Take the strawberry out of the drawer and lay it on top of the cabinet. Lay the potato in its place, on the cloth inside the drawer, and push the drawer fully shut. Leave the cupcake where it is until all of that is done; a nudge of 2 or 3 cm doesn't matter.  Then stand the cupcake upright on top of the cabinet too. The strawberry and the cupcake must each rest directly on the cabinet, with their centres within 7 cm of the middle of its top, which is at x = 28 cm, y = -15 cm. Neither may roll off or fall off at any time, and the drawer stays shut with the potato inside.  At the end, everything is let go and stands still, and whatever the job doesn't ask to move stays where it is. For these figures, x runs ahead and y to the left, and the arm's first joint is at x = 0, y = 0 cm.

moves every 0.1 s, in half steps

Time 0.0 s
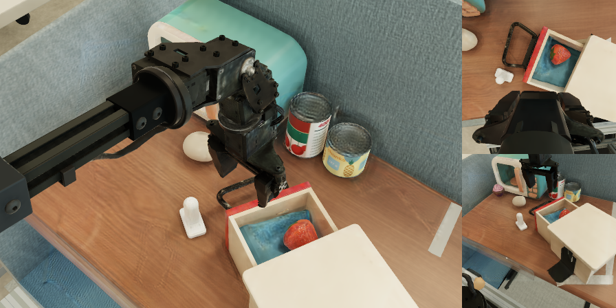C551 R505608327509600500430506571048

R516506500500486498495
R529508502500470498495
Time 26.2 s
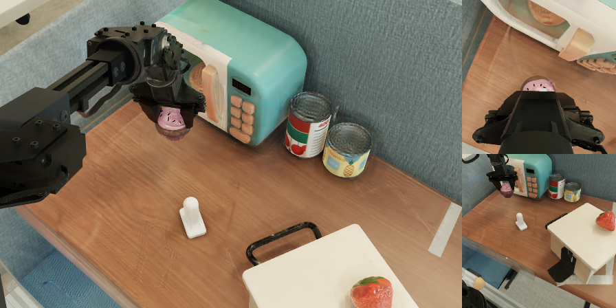C551 R483627367505597522403499524037

R572450393505540495490
R573454389503542495490
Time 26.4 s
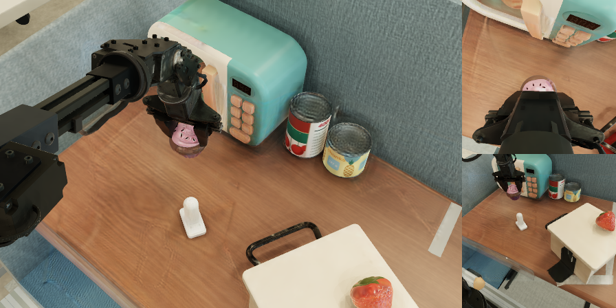C551 R489623356508597521407500537036

R573458387503542495465
R569462388503542497465
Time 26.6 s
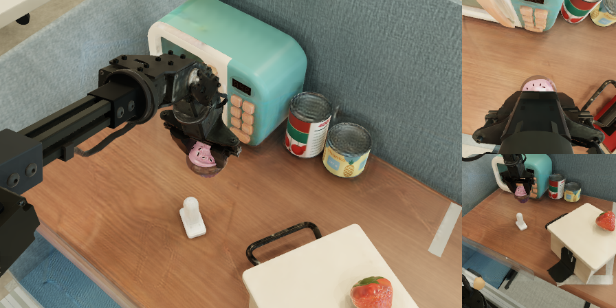C551 R495620345511597521413500549036

R567462390504544499465
R569464388503542497490
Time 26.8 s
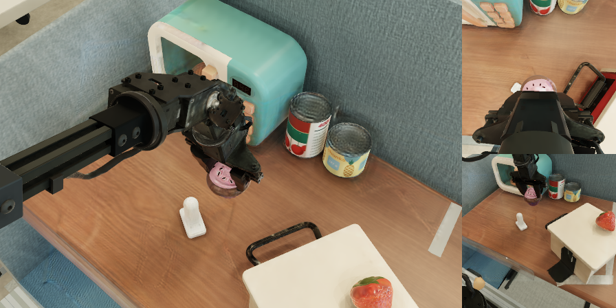C551 R500618338514597521418500558036

R568466386501536496490
R565472382500532498490
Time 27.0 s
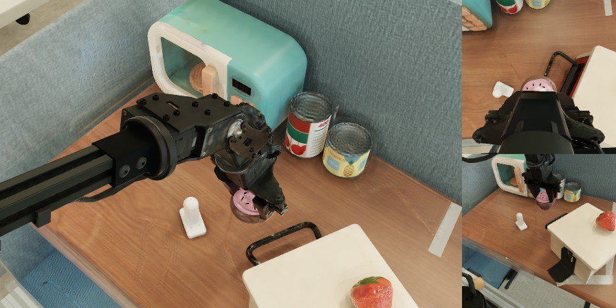C551 R507615327519596519428500569036

R562476387502530498490
R552484404500524500490
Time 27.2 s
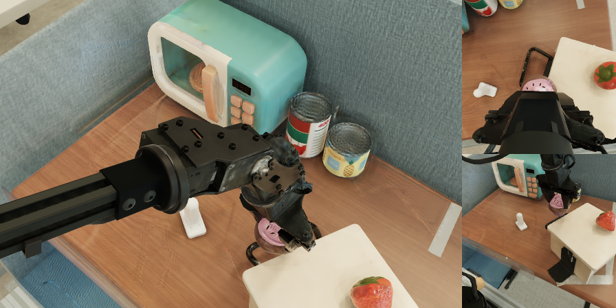C551 R515613315521596518436500577036

R538492424498518500490
R526504451500510500490
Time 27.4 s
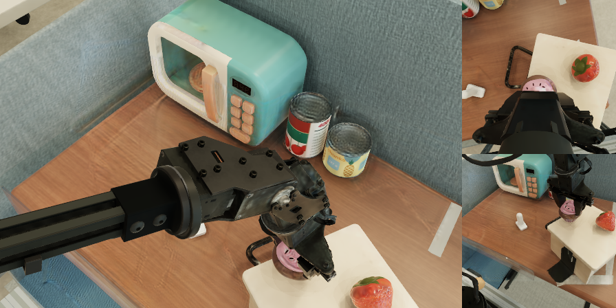C551 R518613308522596516440500580036

R516516470500506500490
R509516484
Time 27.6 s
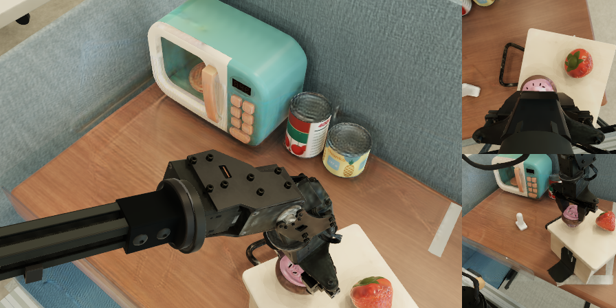C551 R519614306522596516441500581036

R506510490
R503504495
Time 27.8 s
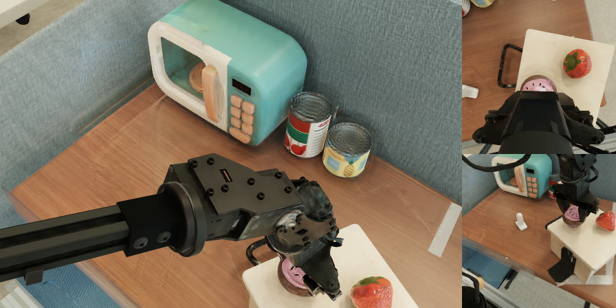C551 R519614306523596516441500581036

R501502496
R501502496
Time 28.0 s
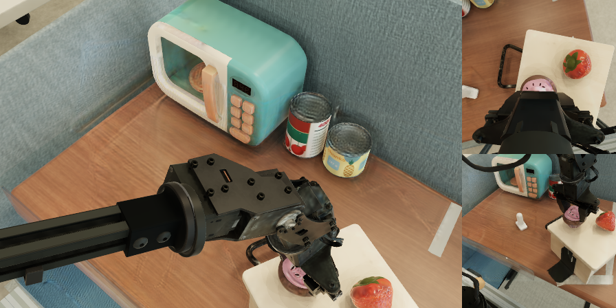C551 R519614306523596516441500581036

R501502496
R501502494
R501504494
R501502496
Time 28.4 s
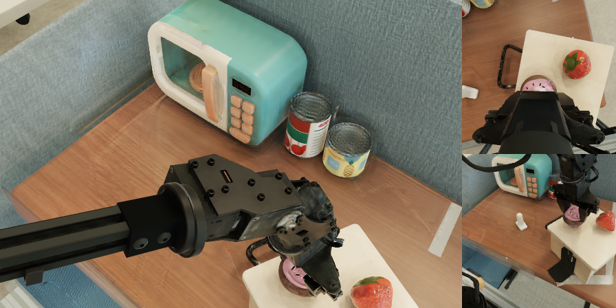C551 R519614306523596517441500581035

R499502496
hold
R500500498498500500514
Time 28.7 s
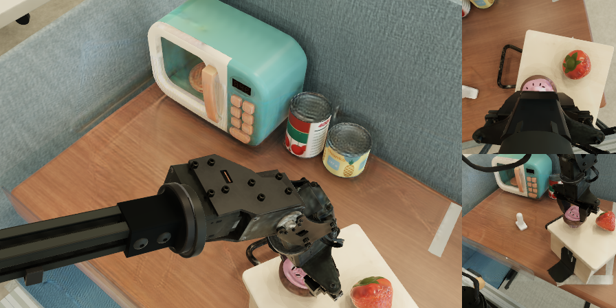C551 R519614306523596517441500581035

R500500498498500500514
R500502498500500502511
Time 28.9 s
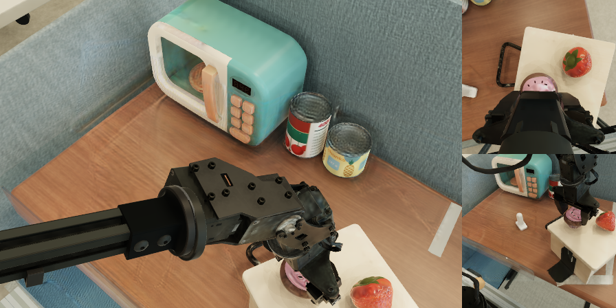C551 R519615305522596516441500581047

R502496502
R503496503
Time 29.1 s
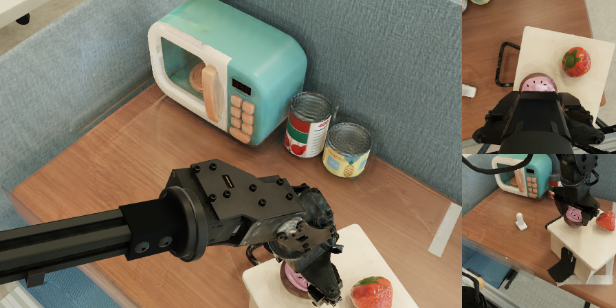C551 R519615305522596516441500581047

R501496504
R500496502
R500478502502502498500
R503460503503502495500
R503438503
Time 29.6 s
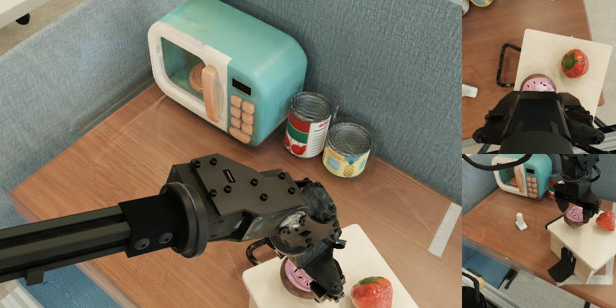C551 R519612305522596516441500581047

R500422502
R500434500
